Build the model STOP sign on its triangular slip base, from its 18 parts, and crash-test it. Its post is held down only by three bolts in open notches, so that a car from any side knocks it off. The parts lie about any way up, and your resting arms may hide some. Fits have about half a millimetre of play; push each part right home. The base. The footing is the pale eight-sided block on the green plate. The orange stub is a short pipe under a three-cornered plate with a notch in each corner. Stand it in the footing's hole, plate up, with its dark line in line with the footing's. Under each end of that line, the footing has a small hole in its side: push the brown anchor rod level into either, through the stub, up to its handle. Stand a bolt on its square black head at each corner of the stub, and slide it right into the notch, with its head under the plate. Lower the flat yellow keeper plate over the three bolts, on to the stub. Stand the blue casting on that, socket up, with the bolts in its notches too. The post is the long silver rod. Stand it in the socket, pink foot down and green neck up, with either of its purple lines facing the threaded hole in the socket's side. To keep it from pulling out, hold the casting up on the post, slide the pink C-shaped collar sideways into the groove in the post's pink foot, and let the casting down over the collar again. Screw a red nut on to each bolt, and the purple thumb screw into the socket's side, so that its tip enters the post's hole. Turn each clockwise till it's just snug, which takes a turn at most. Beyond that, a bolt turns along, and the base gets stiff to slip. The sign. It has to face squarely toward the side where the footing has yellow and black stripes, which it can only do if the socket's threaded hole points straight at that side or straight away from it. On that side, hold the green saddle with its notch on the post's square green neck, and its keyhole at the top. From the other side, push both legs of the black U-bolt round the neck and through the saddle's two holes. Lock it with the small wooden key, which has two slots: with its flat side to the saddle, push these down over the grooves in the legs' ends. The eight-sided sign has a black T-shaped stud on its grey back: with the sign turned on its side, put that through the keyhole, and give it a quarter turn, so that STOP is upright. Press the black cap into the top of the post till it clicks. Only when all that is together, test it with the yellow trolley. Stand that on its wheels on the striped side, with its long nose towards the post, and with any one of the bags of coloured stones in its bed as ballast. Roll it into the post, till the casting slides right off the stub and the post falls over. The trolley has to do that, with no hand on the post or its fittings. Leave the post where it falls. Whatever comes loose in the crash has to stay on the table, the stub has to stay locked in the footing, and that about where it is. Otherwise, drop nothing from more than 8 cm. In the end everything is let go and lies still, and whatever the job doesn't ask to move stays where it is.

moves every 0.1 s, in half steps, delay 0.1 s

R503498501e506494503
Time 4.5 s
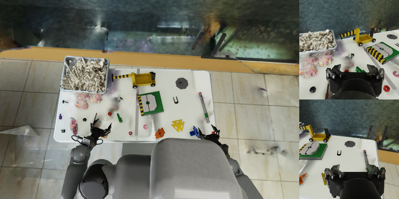C572 R596807306481556580597499524090e625710172 L431806314527557577595499468089e416731174

R509494500497502499500e522480516
R515490499494504497500e544458533
R513488500489504497500e562440556
R504490495485504497500e574428579
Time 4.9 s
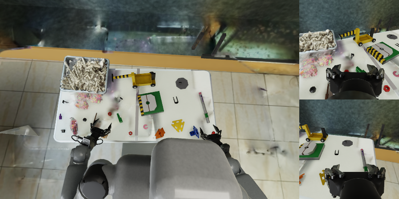C572 R599806306485559579598499519090e630705177 L431806314527557577595499468089e416731174

R490498489480504497500e577424602
R470510477476502497500e575428623
R454522463471500497500e566438641
R439534444466498500500e554452652
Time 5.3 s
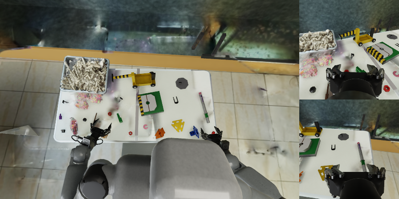C572 R599807303492570571599499512090e644692196 L431806314527557577595499468089e416731174

R430540426463496499500e539468658
R427542411462496497500e523488653
R428538404462494497500e511504639
R435530410467492497500e501512614
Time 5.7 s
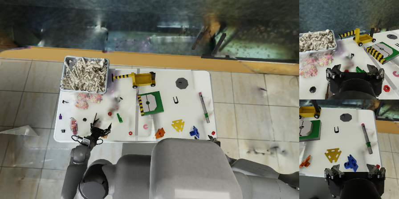C572 R589815288495586551600500510090e651686224 L431806314527557577595499468089e416731174

R453520425476492497500e496514588
R466510452486494498500e494512555
R482504478493496499500e499506523
R490500494
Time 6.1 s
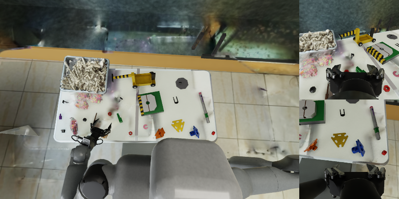C572 R582818276496593537599499513090e650688239 L431806314527557577595499468089e416731174

R496500497
hold
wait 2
L487510480487500505500
L474518459475498508500
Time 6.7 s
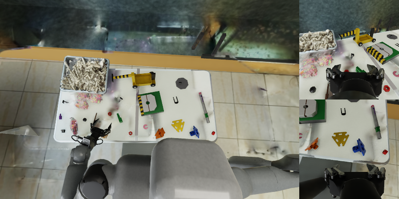C572 R582818275496593537599499514090e650688240 L430807313526559576595498469089e415730174

L469516453472498510492
L470518455471498508492
L470516455471500508490
L470516455472500510495
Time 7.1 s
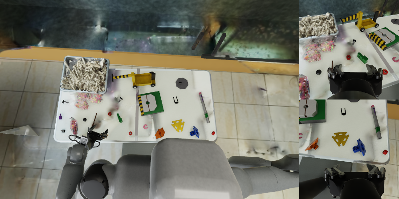C572 R581818275496593537599499514090e650688240 L424812303521576562596498470082e410726174

L482508473483500506500e463470512
L486508478487500505495e458468515
L483514468480500506495
L483514468480500506500
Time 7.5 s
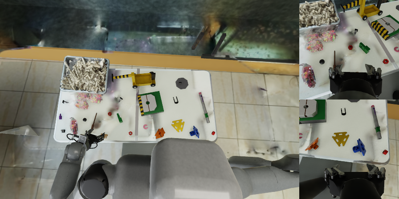C572 R581818275496593537599499514090e650688240 L420815296517585550596498471077e403720176

L488504486491500505500
L492504488493500504495e464468518
L492506484490500503495e454460524
L493508481490502503500
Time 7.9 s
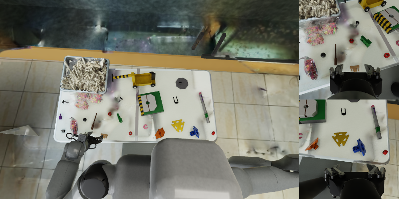C572 R581818275496593537599499514090e650688240 L417816293514589543596498472072e398717179

L494508483492500502500
L493506486492500502500e464466526
L491506487493500504500e459462530
L491508487493500504500
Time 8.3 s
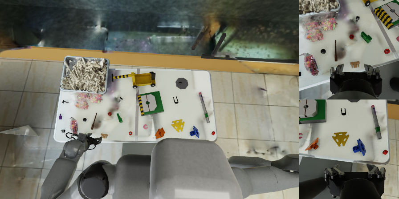C572 R581818275496593537599499514090e650688240 L416817290513591538596498472071e392711184

L495506487492500502500
L496504493e481480516
L498502496
hold
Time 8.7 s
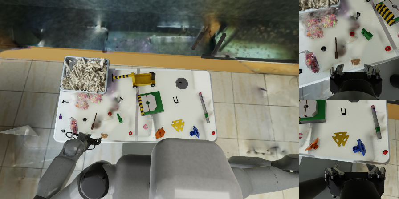C572 R581818275496593537599499514090e650688240 L415818289512593535596498472071e387707187

hold
hold
Le509508491
hold
hold
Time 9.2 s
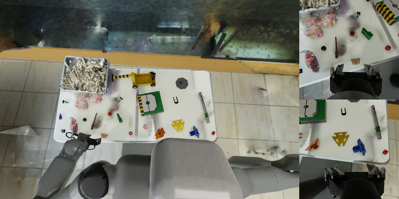C572 R581818275496593537599499514090e650688240 L415818288511593535596499472071e387707188

hold
hold
L551512507500520491500
L604522514498540483500
L624526517495548482504e428482636
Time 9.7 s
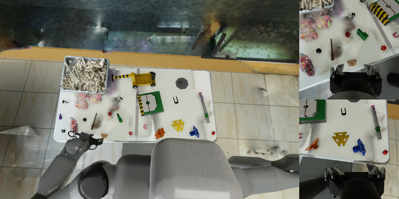C572 R581818275496593537599499514090e650688240 L422819289519592533593494464071e385707193

L621528516495546482500e435484657
L617530514495548482506
L619532513493548481500
L619528522495546482505
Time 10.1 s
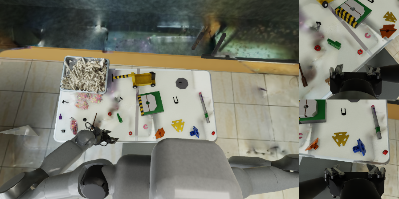C572 R581818275496593537599499514090e650688240 L448825292541589519573480435075e376709218

L622526527497544481500e537606567
L623526524496544479505e545602578
L621528525497546481500
L621530525497544481505
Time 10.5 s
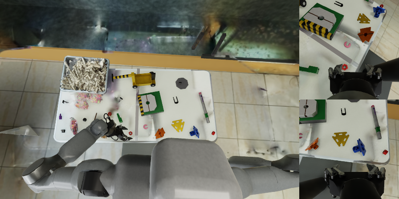C572 R581818275496593537599499514090e650688240 L473830295557582499544469416080e383730233

L621528525497544481500
L618530524497544481505
L618530524495546482500
L614532520495544482505
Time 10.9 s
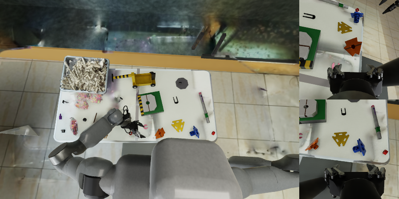C572 R581818275496593537599499514090e650688240 L499835299564573477509463408085e400747252

L610532522496540484500
L573538507496524493500
L543536496499508498500
L514530488
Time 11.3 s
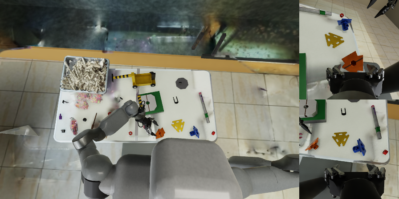C572 R581818275496593537599499514090e650688240 L519841301564566461484461409088e419755268

L513518491
L507508496
L504504498
hold
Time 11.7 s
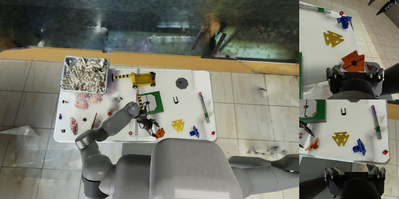C572 R581818275496593537599499514090e650688240 L521844300564566460484461409088e422756268

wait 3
L507506496500502500500
L512510492
L512510494
L507508496
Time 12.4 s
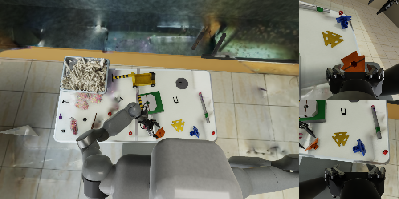C572 R581818275496593537599499514090e650688240 L523845299563566460483461409088e423757269

L506508495
L506508495
L508510494
L508510494
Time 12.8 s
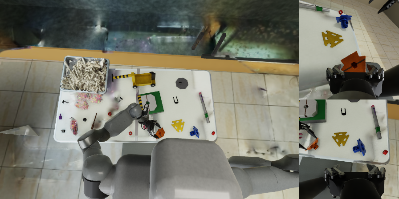C572 R581818275496593537599499514090e650688240 L524847298563566460483461409088e424758268

L504506495498500501460
L501502497500500500460
L498500501500500500460
L498500501500500500460
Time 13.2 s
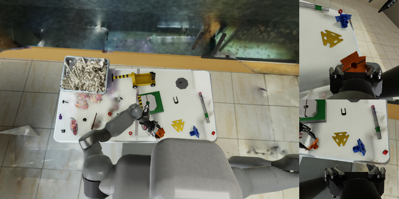C572 R581818275496593537599499514090e650688240 L525848297563566459483461410075e425758268

L498500501500500500460
L498500501500500500460
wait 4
R472504546501482502500 L499468503
R446508591504462503500 L498438505499498503490
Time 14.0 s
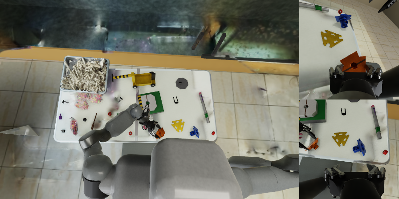C572 R580819276495593536599500516090e650688242 L525847297563566459483460410075e425758268

R434506629508454503500 L503434514494480505490
R435508626507454501500 L507448521490464507490
R434506629509454500500 L497468520485452510490
R435506626507454501500 L498470521481448512490
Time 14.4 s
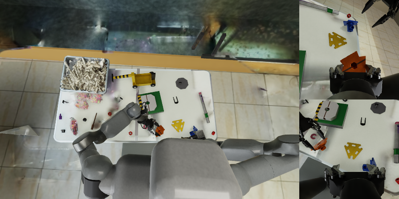C572 R567821296482592534589501545090e645689260 L523838301566568467503454411075e418756265

R441506616507458501500 L496470527482446514490
R450504607506464499500 L497470529484446513490
R466504574504474498500 L480478535481444521490e417392597
R478500554504484500500 L474482536476440524490e440414571
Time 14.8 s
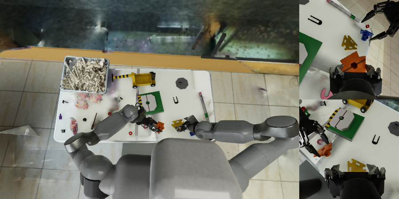C572 R555822316472591530573501568090e637687276 L523833308570570484537446424075e409750265

R492502524502492499500 L467482549474434524490e459438543
R500500513 L464482557474434524490e475468517
R501498506 L469480559477440521490
R501498506 L481476559482446514490
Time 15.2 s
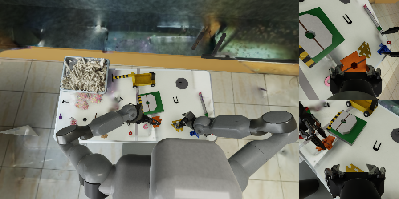C572 R553823321470591529569500572090e634687281 L516831318560580501573445459076e402741272

R503500505 L486478559484446513490
R503500505 L486480557482448514490e514498522
R503500505 L487480558482448514490e517494534
L481482564483448515490
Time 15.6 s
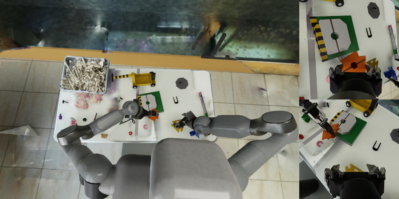C572 R553823321470591529569500572090e634687281 L510828330548587512587452500076e404742272

L484484560482446514490
L481484564483446515490
L484486560483446515490
L488490556482446514490
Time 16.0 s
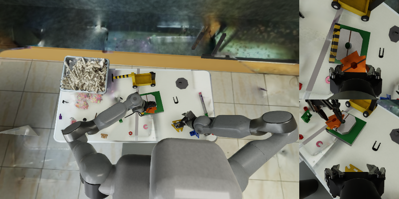C572 R553823321470591529570500572090e634687281 L505826342531594516585465540076e411744278

L489498544481446515490
L490502537481446515490
L493504531482446514490
L492506529483446515490
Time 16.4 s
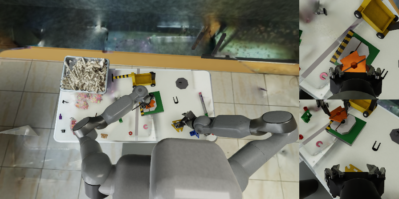C572 R553823321470591529570500572090e634687281 L502826350514598511564482575076e422747284

L494510528481448516490
L494510528482450514490e554480548
L496524518488468508490e530480536
L492536511497488506490
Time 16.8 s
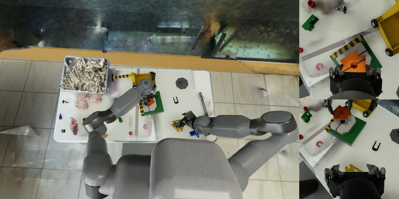C572 R553823321470591529570500572090e634687281 L501828355502600502534497594076e433746291

L499534498
L503522496
L504508498e497488511
L505502497e495486512
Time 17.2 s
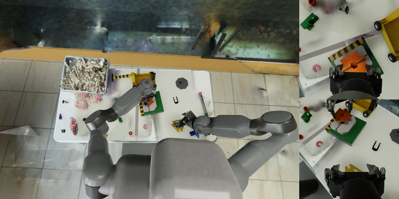C572 R553823321470591529570500572090e634687281 L500834355500600501531499595076e435746292

L499496503
hold
hold
L504498500
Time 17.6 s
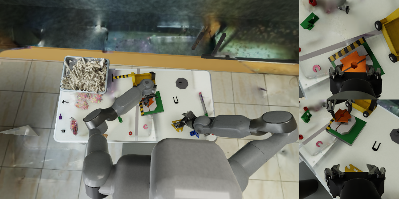C572 R553823321470591529570500572090e634687281 L499834355500600501531499595076e434744294

L504498500
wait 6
L502502499499500498490
L503504496498502496490
L501504497
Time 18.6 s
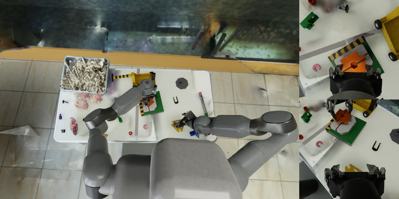C572 R553823321470591529570500572090e634687281 L500834355501600501532499595076e434744294

L498504496e496494505
L497504499e496492505
L493502504
L495502503
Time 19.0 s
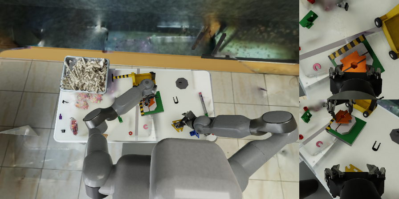C572 R553823321470591529570500572090e634687281 L501834355502600500532499595076e434744294

L496502500
L496502500
hold
hold
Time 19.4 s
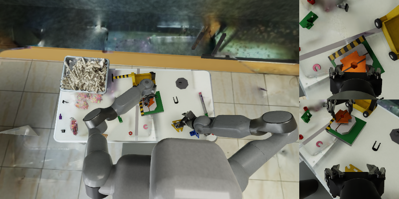C572 R553823321470591529570500572090e634687281 L500834355502600500532499595076e434743294

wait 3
L496502497
L496502497
hold
hold
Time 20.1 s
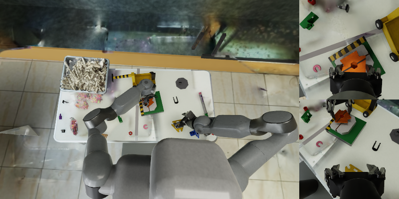C572 R553823321470591529570500572090e634687281 L500835355502600500532499595076e433743294

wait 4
L503504501
L503508501
L502512499
L499516498
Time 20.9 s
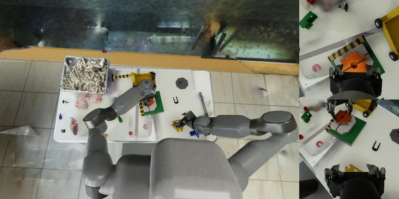C572 R553823321470591529570500572090e634687281 L500835355502600501532499595076e434744294

L499512498
L502510499e498494505
L500512500e500494504
L500510500
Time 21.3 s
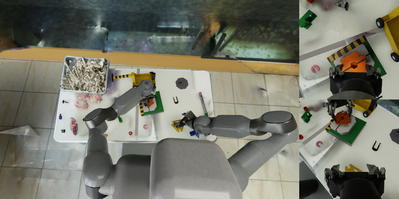C572 R553823321470591529570500572090e634687281 L500838355502600501532499595076e434744294

L502510499
L502512499
L502512499
L500506500
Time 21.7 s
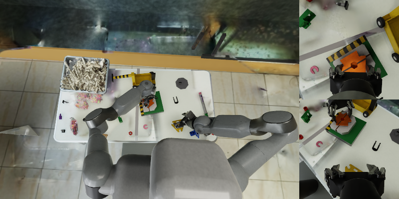C572 R553823321470591529570500572090e634687281 L500840355502600501532499595076e435744294

hold
hold
hold
L502502499500498500514
L502502499500498500514
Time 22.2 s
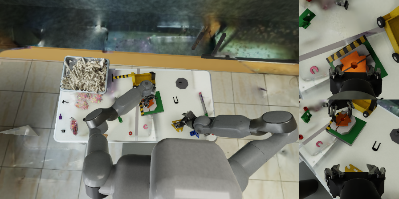C572 R553823321470591529570500572090e634687281 L500840355502600501532499595076e435744294

L502502499500500500513
hold
hold
hold
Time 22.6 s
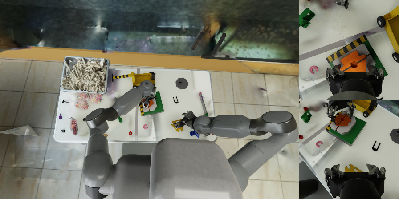C572 R553823321470591529570500572090e634687281 L500840355502600501532499595088e435744294

hold
L498470501
L498440501
L502412508
L505404504
L505396504
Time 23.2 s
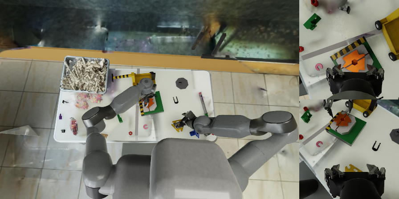C572 R553823321470591529570500572090e634687281 L500829354501600500531500595088e431740296

L505394504
L505432504
L504476503
hold
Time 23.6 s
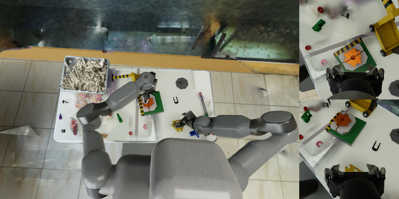C572 R553823321470591529570500572090e634687281 L500813355502600501532499595088e427735299

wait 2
L496500502503500501500e497498499
L492500511506504503500e495494503
L488498524513510507500e494486510
L482496539518516509500e491476514
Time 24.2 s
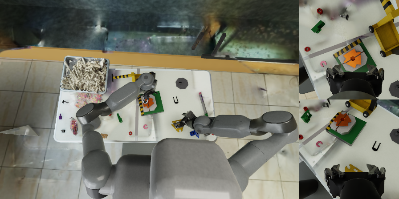C572 R553823321470591529570500572090e634687281 L499813356500600504533497594088e426734299

L476492549522522511500e487468518
L471490558526526516500e486460521
L470486563530532518500e482454523
L466484565530536518500e480448522
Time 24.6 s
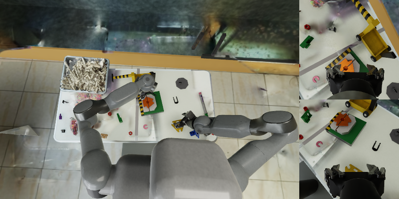C572 R553823321470591529570500572090e634687281 L494812366493598521549485586088e424728302

L461484565531538520500e477440521
L459482564529542521500e475434522
L457484556525546523500e475432517
L450484551524548524500e472428515
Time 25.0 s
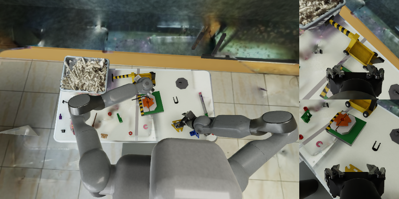C572 R553823321470591529570500572090e634687281 L487809380490590543574478564088e419716306

L446490535519548524500e472424510
L437496521513548525500e471422506
L428504508506548524500e471420501
L418510493501546524500e469420496
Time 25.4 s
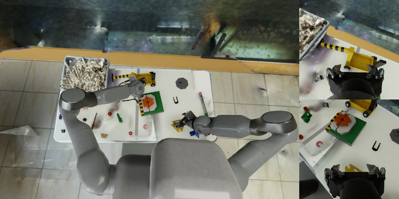C572 R553823321470591529570500572090e634687281 L476808386494582556594486531088e413701308

L402516476496542522500e469422491
L394524456489538522500e470422486
L379524441483534520500e470424482
L376524425480530517500e470428477
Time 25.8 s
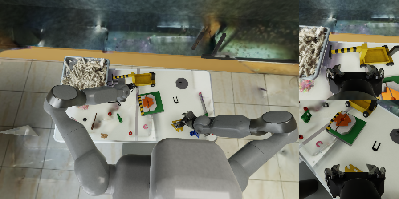C572 R553823321470591529570500572090e634687281 L457812380498584553600501502088e407685306

L366522410474522516500e470432473
L367520395471518513500e471438470
L372514388471514508500e473442469
L379510378470508507500e476446467
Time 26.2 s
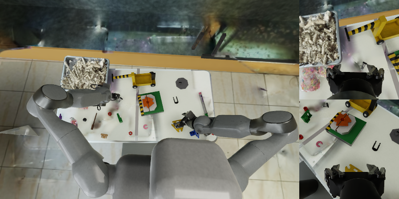C572 R553823321470591529570500572090e634687281 L432817361498593537598508484088e401672301

L386504374469504505500e478452466
L399498374470502502500e478458466
L413494379471498501500e481464467
L430492386475496499500e483470471
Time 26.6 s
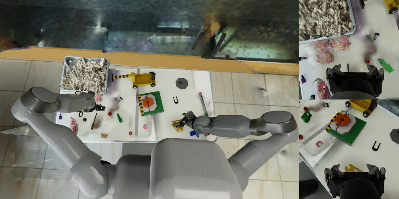C572 R553823321470591529570500572090e634687281 L410818335497599515598506480088e397663294

L443490399479496498500e486474473
L456490410480496497500e488478477
L467490427483496498500e490484480
L478492448488496499500e493488486
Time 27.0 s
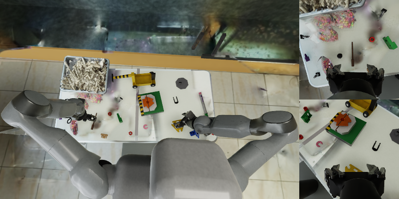C572 R553823321470591529570500572090e634687281 L399817315498600500598502482088e394658289

L487494471495496498500e495492491
L496496488e498496496
hold
hold
